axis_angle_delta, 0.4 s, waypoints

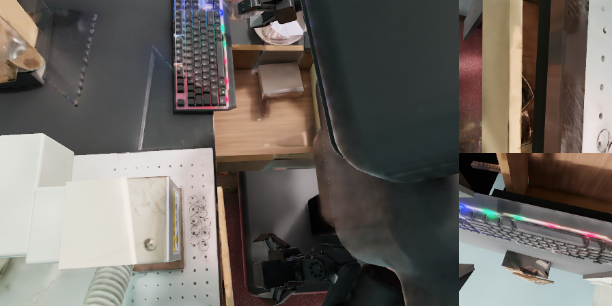R 116 -445 46, 94 -2 -35, 34 24 91, 72. L 126 151 -97, 62 3 -78, 5 -100 0, 107. Camera 184 101 686, -2 -29 -96, -100 5 0

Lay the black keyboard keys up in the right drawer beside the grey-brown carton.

right position: -0.5 0.5 -5.4; rotation: 0.53 -0.82 -0.22 25.3; gripper: 6.6
left position: 0.0 0.0 0.0
